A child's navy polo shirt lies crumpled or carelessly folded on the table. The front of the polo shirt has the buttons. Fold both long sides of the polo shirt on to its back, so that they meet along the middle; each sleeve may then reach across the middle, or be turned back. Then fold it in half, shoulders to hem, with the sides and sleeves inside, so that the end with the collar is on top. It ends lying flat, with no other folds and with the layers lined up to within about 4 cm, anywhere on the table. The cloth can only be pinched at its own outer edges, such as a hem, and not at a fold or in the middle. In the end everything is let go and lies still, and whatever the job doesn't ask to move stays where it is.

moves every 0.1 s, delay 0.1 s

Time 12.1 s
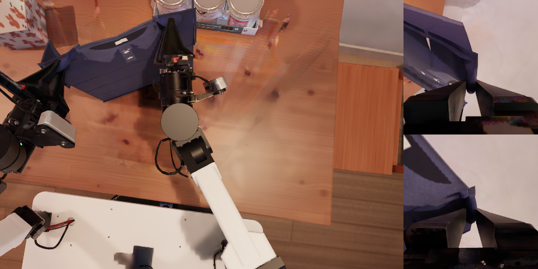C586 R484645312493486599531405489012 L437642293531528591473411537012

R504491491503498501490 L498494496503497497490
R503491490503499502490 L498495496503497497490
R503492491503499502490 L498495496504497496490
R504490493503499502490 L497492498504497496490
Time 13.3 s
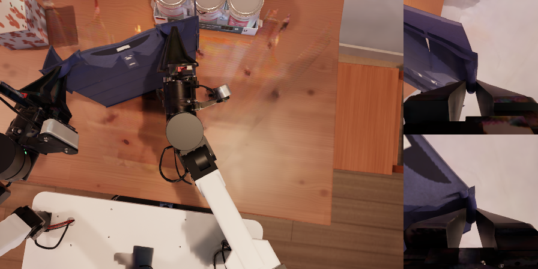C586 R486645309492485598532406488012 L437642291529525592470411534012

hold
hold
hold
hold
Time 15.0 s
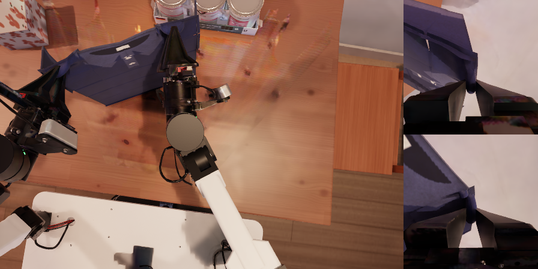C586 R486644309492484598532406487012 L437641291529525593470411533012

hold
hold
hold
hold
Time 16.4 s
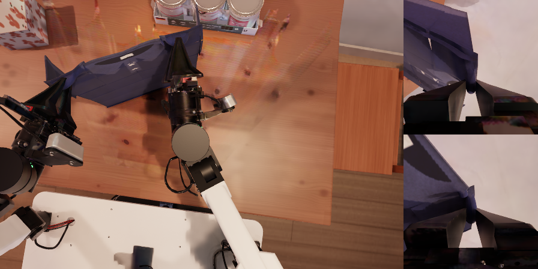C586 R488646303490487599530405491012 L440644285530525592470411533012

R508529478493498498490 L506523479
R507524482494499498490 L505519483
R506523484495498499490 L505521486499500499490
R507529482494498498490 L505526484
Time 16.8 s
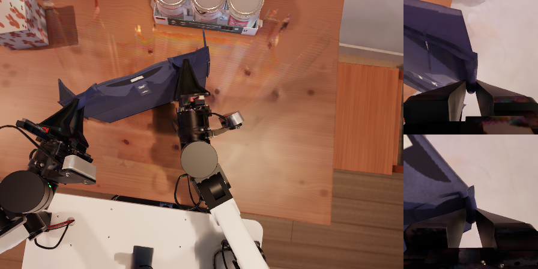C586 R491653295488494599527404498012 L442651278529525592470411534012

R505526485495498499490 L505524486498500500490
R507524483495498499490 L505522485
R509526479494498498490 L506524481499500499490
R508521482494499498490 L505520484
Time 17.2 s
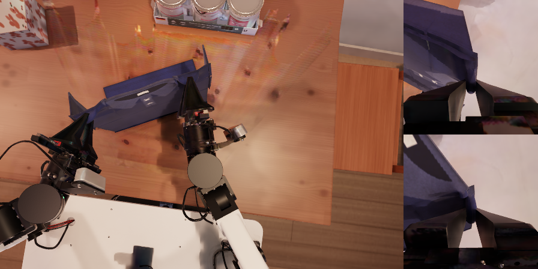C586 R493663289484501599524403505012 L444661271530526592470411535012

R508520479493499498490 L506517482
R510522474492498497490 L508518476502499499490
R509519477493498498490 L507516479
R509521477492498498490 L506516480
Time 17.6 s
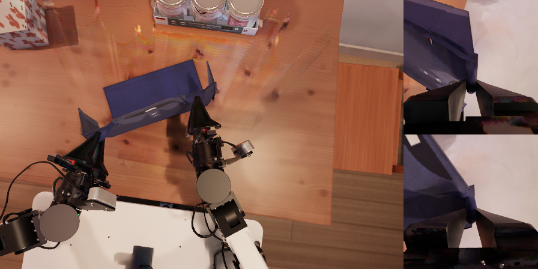C586 R497669280482509598521403512012 L448668263532526591471411535012

R510525474491498497490 L507518476
R509521478493499497490 L506517480
R509523478492499497490 L505519481499499500490
R510526475491498496490 L506523478498499500490
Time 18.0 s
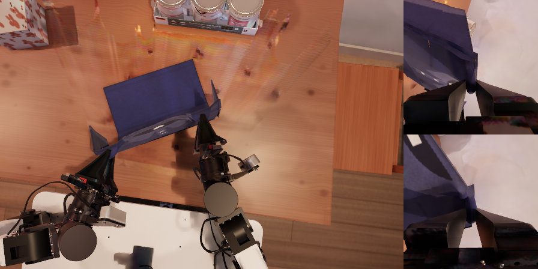C586 R500676271480517596517404521012 L451674254532525591470411535012

R509523479492499497490 L505521481
R509526480492498496490 L504522482497500500490
R510530477491498496490 L504525480497500500490
R509529477491498496490 L505526480497500500490
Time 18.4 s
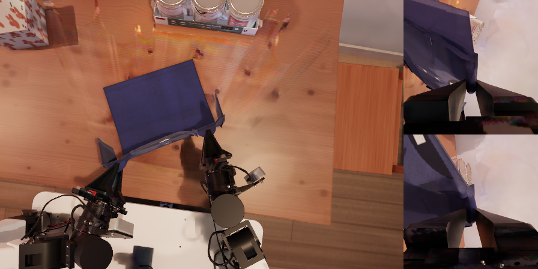C586 R503683263478526594513405529012 L455682246533528590470413538012

R510530480491497495490 L505528482
R511532480491497495490 L507529481498499500490
R512535479491496495490 L507531480497499500490
R508524486494497496490 L503520488
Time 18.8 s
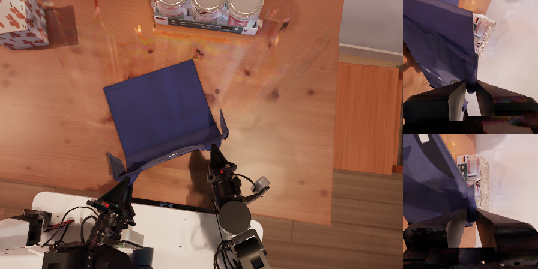C586 R507693255476536590507408539012 L458694238534531589471414542012

R510521488495496497490 L507517489500497500490
R514523488496494497490 L513519485500496500490
R516529486496493496490 L517525481500496501490
R509521489497494497490 L509515489500496500490
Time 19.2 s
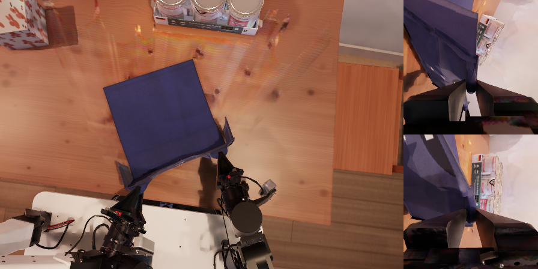C586 R512701251472543586502411545012 L463702232533533589470415543012

R509519490498494497490 L509515489501496500490
R514522489497493497490 L514518486501495501490
R517527487496492497490 L517525482501495502490
R509519490497493498490 L509516489501497501490
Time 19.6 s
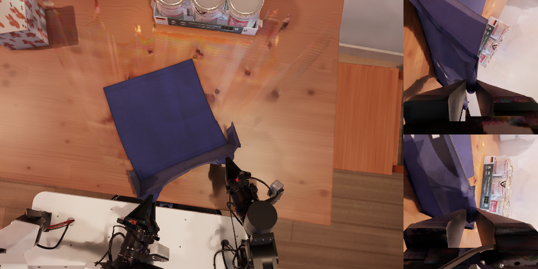C586 R517709248467547582496412548012 L470710226529534590467416542012

R509520492498492497490 L510515491499497501490
R514523493498492496490 L517518489497497501490
R517528492497490495490 L520527487496496502490
R510518494499492496490 L511519492498498502490
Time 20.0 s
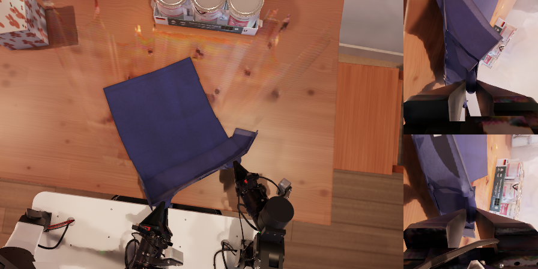C586 R523717245462551577489415551012 L477717221526536590464418544012

R509518495499492496490 L511518493497498502490
R512518496499492496490 L515517493496498502490
R512519497499492496490 L515520493496498502490
R509513498501493496490 L510516495497498503490
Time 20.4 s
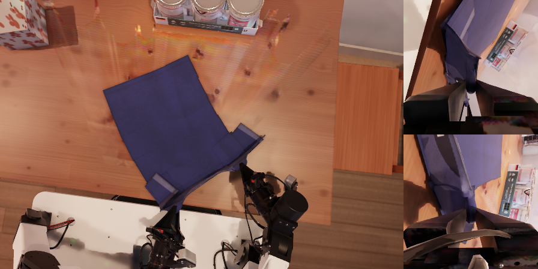C586 R528724244457555572481417553012 L484724217524541588462421547012

R508510499502494497490 L508513497498498503490
R507507501502495498490 L506511498498499503490
R506506501502495498490 L504509499498499503490
R505504501502496498490 L504508500498499503490
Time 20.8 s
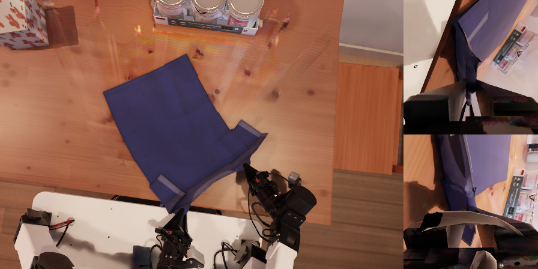C586 R531728244453556569476417551012 L488728215523545586461423550012

R504504501502497499490 L503508500499500503490
R503504500502497499490 L502508501499500503490
R504504500501497499490 L503508500498500503490
R504504500 L502508500498499503490
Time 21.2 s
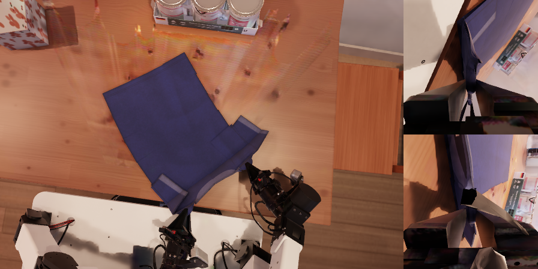C586 R533730245451555568474417548012 L490730215523546585459425552012

R501503499 L499508500499500504490
R500503498 L496507501499500505490
R500502498 L496505502500500504490
R500502498 L496504502501500504490
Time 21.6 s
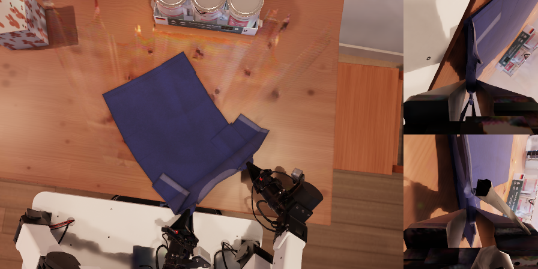C586 R533731245450554567473416547012 L492731214523548584459426554012

R500502498 L496503502501500504490
R500503498 L497503502501500503490
R500503498 L498501501
R500503498
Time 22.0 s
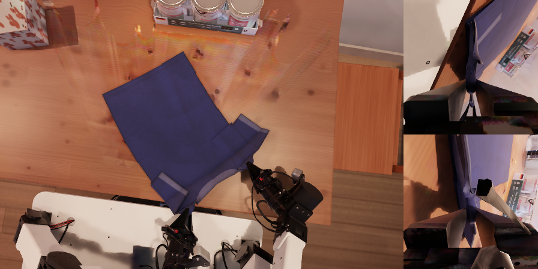C586 R533731245450554567473416547012 L491732215522548585461425553012

R500502498
hold
hold
hold
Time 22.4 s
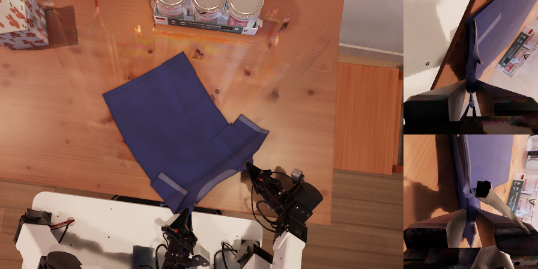C586 R533731245450555567473416548012 L491732215522548585461425553012

hold
R500501500500500499522 L500500500500500500522
R500501500500500499522 L500500500500500500522
R500500500500500500517 L500500500500500500517
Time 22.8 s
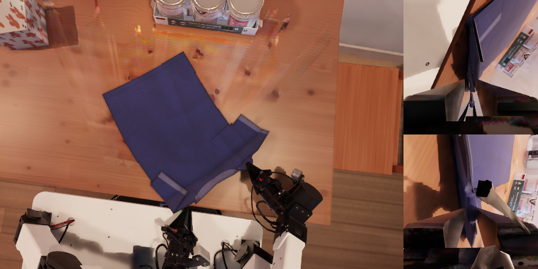C586 R534732244451556567472417549023 L491732215522548585461425553023

R499497501
R498497501
R499497502
R499497502
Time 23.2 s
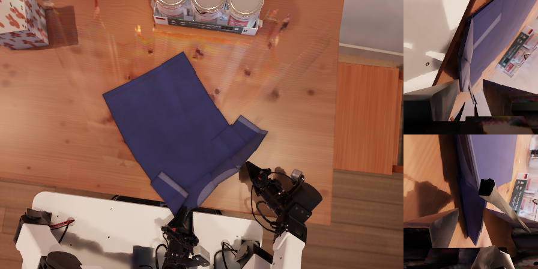C586 R534732244451556567473417549033 L491732215522548585461424553032

R507488492501496496500
R514480482500492493500
R511482479499490493500
R498493490497486492500
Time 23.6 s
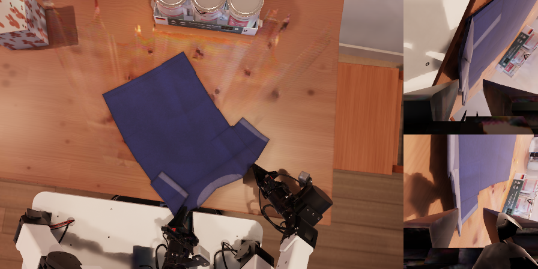C586 R538726242451558565466418547033 L491732215522548585461424553032

R491498503497484489500
R490501511497483486500
R491504513496484486500
R491504515497484485500
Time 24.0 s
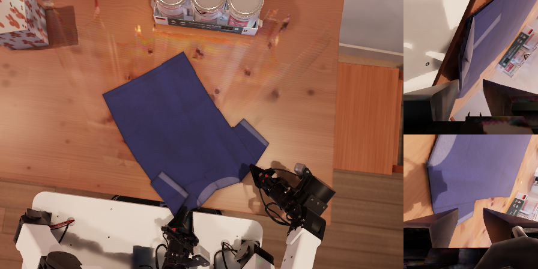C586 R536724244447566553446426540033 L491732215522548585461424553032

R491504515497484485500
R491503515497484485500
R491504515496484485500
R492504513496486486500 L494492489496498500500
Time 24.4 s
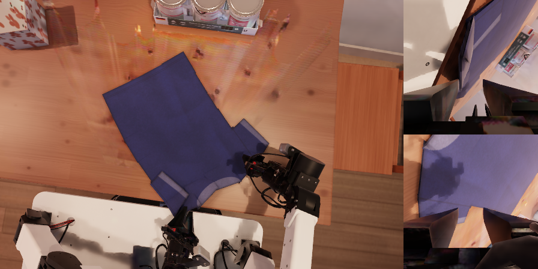C586 R532724251451577540426438527033 L491732215522548585461424553032

R493504511496487488500 L489484478491496499500
R495503508497490490500 L488482476490495499500
R495503508497490490500 L479487493491495498500
R495503509497489490500 L469493509492495499500
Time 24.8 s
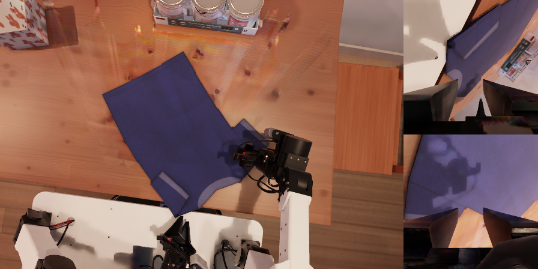C586 R529724256456585530415450516033 L487727208519556581460429558032

R495503509497489490500 L470494514493495499500
R495503508497490490500 L472496514493496498500
R495503508497490490500 L470498515493497498500
R495504509497489490500 L469497517493497497500
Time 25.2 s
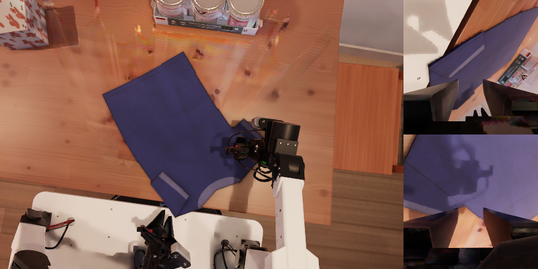C586 R527724261463590523408461504033 L474726214514562577456434561032

R496504509497489490500 L470497517493497497500
R496503508497489490500 L470498517493497498500
R495503508497489490500 L469498517493497498500
R495503508497489490500 L469497517493497498500
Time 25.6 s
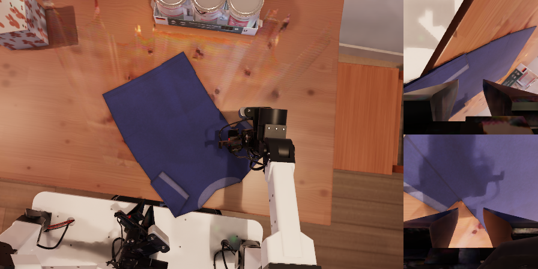C586 R525724266471594517404472491033 L461725221512568572452441564032

R495503508497489489500 L470497517493497498500
R495503509497489489500 L470497517493497499500
R495503509497489489500 L469497517493498499500
R496504508497489490500 L469497517493498499500
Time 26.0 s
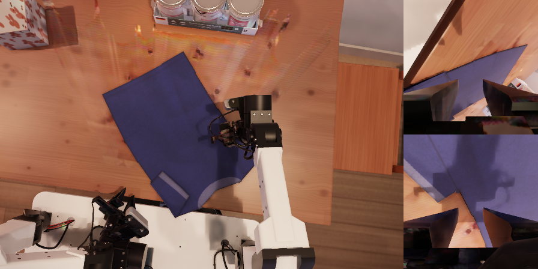C586 R522724271481597513404484477033 L448724228509574566448447567032

R496503508497489490500 L470498517493498498500
R496503508496489489500 L470498517493498499500
R496503508496489489500 L469497517493498498500
R496504508496489489500 L470497516493499499500
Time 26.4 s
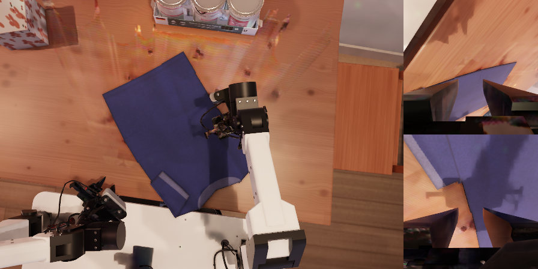C586 R519724276491599509407495463033 L435724235506580560444453568032

R496504507497489489500 L470498516493499499500
R496505507497489489500 L469498517493499499500
R497505507496489489500 L469498517493499499500
R498510505497493492500 L470497516493500499500
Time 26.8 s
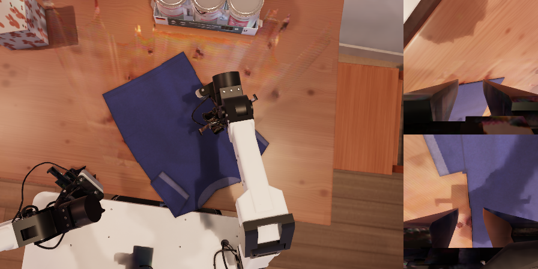C586 R516725281502600507413505450033 L422723242505585553439460569032

R499514501497496495500 L470497516493501499500
R500516501498497496500 L470498516493501499500
R500519501498498497500 L471498516494501498500
R500522500 L472497516494501498500
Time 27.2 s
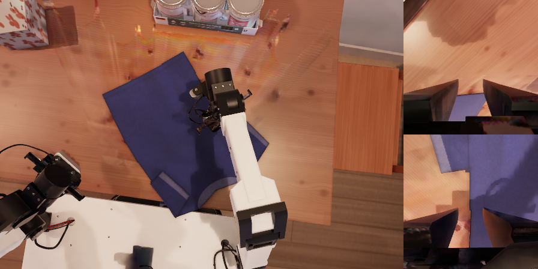C586 R516729282507600504417508445033 L408723248502589545436467569032

R501522498 L475496515495502498500
R501517498 L486495511497503498500
R501514499 L490495510498503498500
R501514499 L490495510498502497500
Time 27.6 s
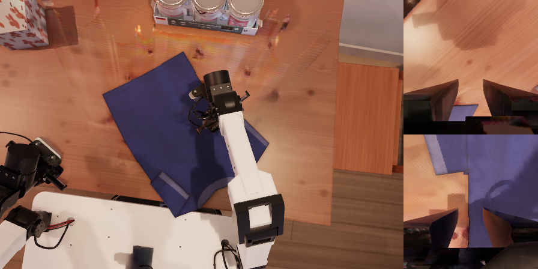C586 R515735282507600504417509444033 L398723253501592538434472570032

R501514498 L489495510499501497500
R501512498 L493495509500502498500
R501510498 L495495508500502498500
R502509497 L496495507
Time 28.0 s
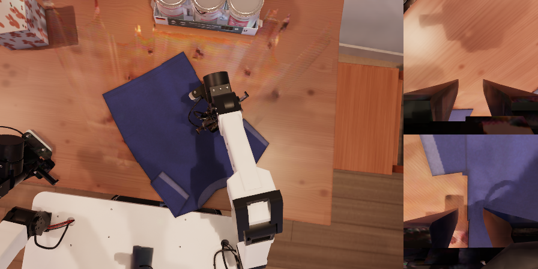C586 R515738282507600504417509444033 L393723255502594534433475570032

R502509497 L497496506500501498500
R502509497 L498496506
R502509498 L498495506
R502508497 L498495506501501497500
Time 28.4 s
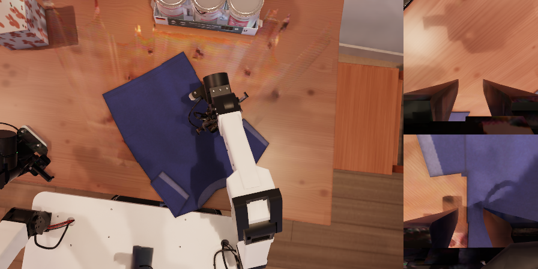C586 R515739282507600504417509444033 L390723257501595532433477570032

R502507497 L500495505501501497500
R502505497 L502496504502502498500
R502505498 L504496503502502498500
R502505497 L504496503502501498500
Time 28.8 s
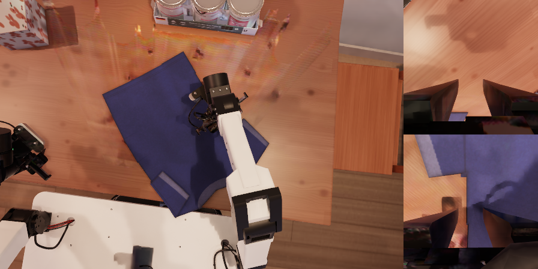C586 R515740282507600504417509444033 L389722258502595532432478570032

R502504497 L504496503502501498500
R501503498 L504495503502501498500
R501503498 L503496502
R501503499 L502498502
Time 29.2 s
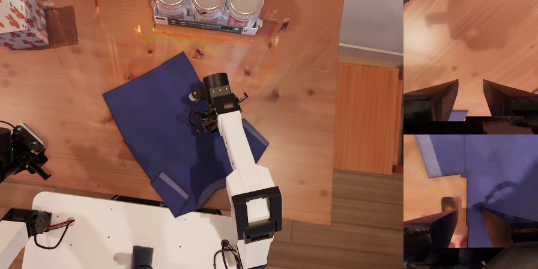C586 R515741282508600504417509444033 L390722258503595532432478570032

R501502499
R501502499
R501502499
R501502499
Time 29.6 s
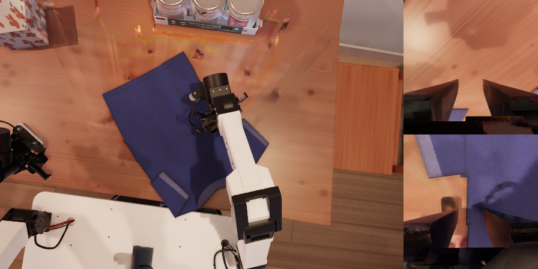C586 R515741282508600504417509444033 L390721258504594533432478570032

R501502499500500500467
R501502499500500500467
R501503500500500499480
R499502499499500500487
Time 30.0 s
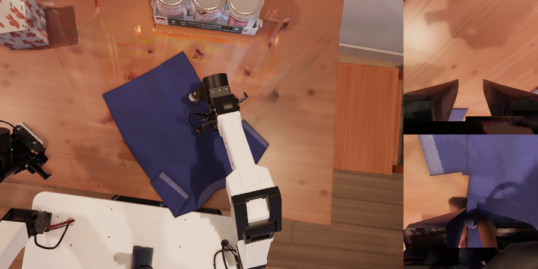C586 R515741282509600505418510444013 L390721258504594533432478570032

R500501499499500500487
R500501499499500501488
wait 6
R498480498503501494490
R496457497507501487490
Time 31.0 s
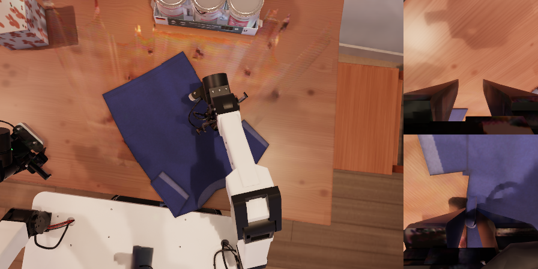C586 R516741282510599505418511444013 L390721258504594533433478570032

R491441494509501484490
R488438493510501486490
R483447486509502486490
R477453482510503485490
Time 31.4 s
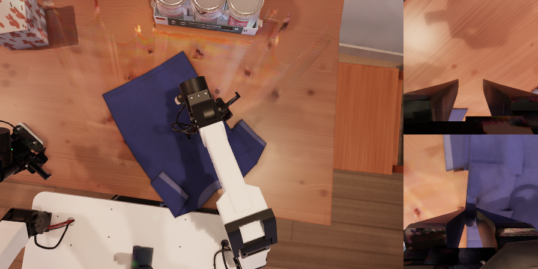C586 R511722280528595515422531445013 L390721258504594533433478570032

R472467479511503484490
R472479479512503484490
R483488486509503489490
R484499488509503490490
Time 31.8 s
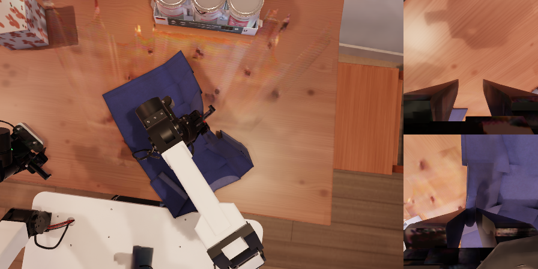C586 R500712273546585526431552449013 L390721258504594533433478570032

R481506486511503488490
R482506487509502490490
R485511489508502493490
R491514493508503494490
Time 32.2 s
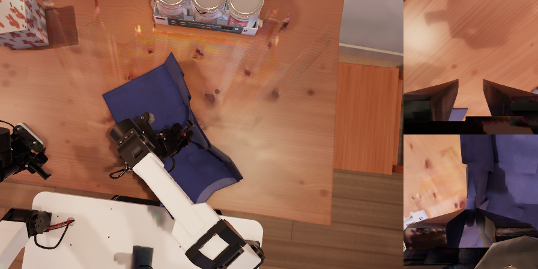C586 R492716268557576533439565455013 L390721258504594533433478570032

R491517493507503493490
R489513494507502495490
R495504497505502498490
R499503499505501497490
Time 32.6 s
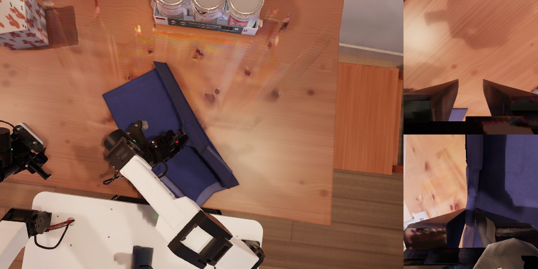C586 R489723265563569536443572461013 L390721258504594533433478570032

R500504500505501496490
R499506500505500496490
R499504500505500497490
R499503501505501497490
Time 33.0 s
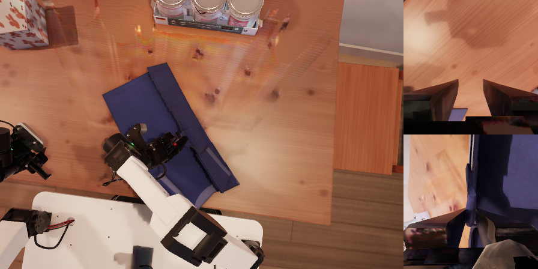C586 R488726264566564538447576463013 L390721258504594533433478570032

R499503501504501497490
R499502500504500497490
R499500500504500498490
R499498500503500499490
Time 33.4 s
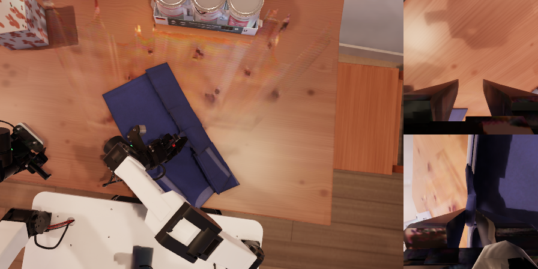C586 R488729264569561540450580466013 L390721258504594533433478570032

R500497501
R500496501
R500496501
R500496501
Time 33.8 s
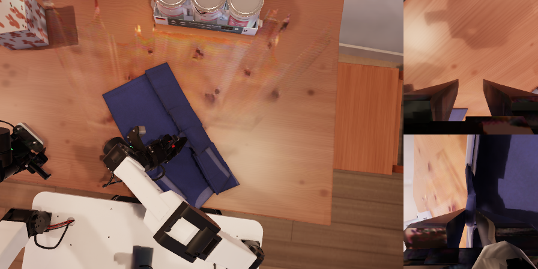C586 R488729264569560540450580466013 L390721258504594533433478570032

R500496501
R500496501
R500497500
R500497500
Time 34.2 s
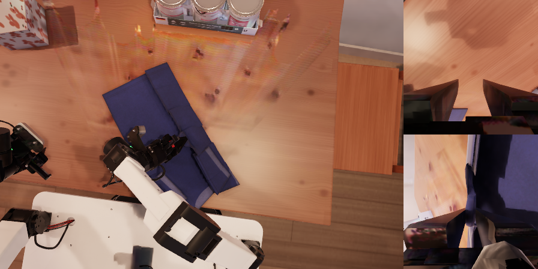C586 R488729264569559541450580467012 L390721258504594533433478570032

R500498500
hold
hold
hold
R500499500500500500521
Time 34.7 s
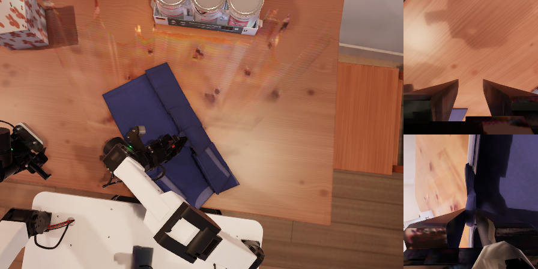C586 R488728264569559541450581467012 L390721258504594533433478570032

R500499500500500500521
R500500500500500500516
hold
hold
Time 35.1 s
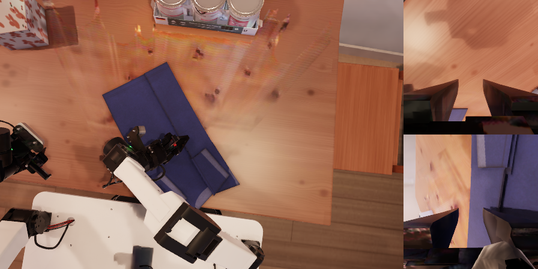C586 R488728264569559541451581467032 L390721258504594533433478570032

hold
hold
R486488491497499506500
R473476481495497512500
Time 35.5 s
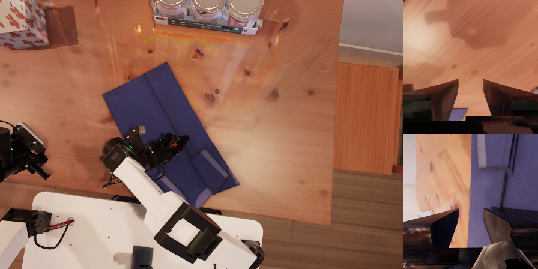C586 R488727264569560541450580467032 L390721258504594533433478570032

R476483472491495517500
R487499469489494518500
R493510470488494519500
R492512472489493520500
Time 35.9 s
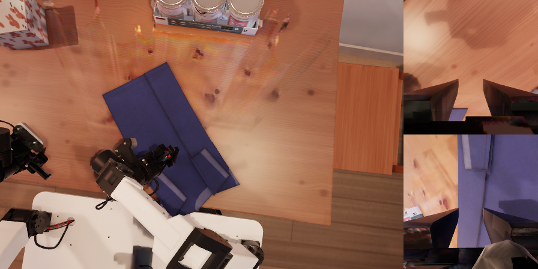C586 R481722254553575539438566458032 L390721258504594533433478570032

R491512472490493521500
R489511471490493521500
R489510471490493521500
R489510471490492521500
